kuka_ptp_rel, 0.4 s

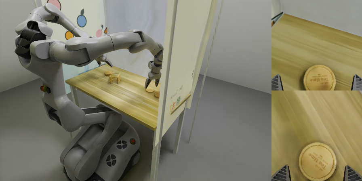R joints 18 -30 -140 -56 75 -25 47, 651 -238 48, 15 26 -95, 87 -49 0, 88. L joints -37 38 149 -113 -157 -16 48, 629 263 108, 55 20 -81, 35 -94 0, 114. Camera -397 -884 766, 67 52 -53, 61 -79 1

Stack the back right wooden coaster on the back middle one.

R: PTP_REL {A1 -2.42, A2 2.43, A3 0.52, A4 3.63, A5 0.59, A6 0.37, A7 0.42}
R: GRIP(89.9)
L: GRIP(115.9)
